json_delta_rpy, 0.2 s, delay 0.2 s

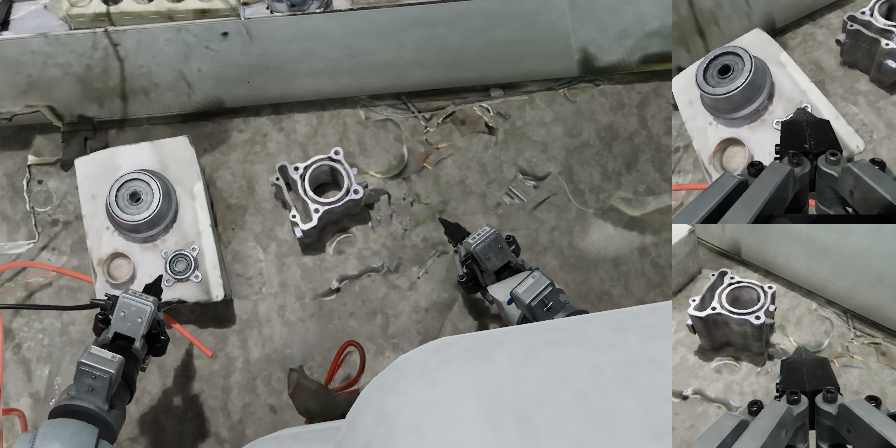R 322 -113 215, 76 35 -55, 50 -85 14, 0. L 299 275 231, 73 -25 -63, -45 -88 -16, 0. Camera 96 70 1184, 25 -4 -97, -15 -99 0

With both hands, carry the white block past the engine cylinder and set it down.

{"right": {"position": {"x": 6.1, "y": 27.1, "z": -3.5}, "rotation": {"roll": -1.3, "pitch": -1.3, "yaw": 5.7}}, "left": {"position": {"x": -0.5, "y": 16.0, "z": -3.8}, "rotation": {"roll": 2.7, "pitch": 0.8, "yaw": -4.8}}}
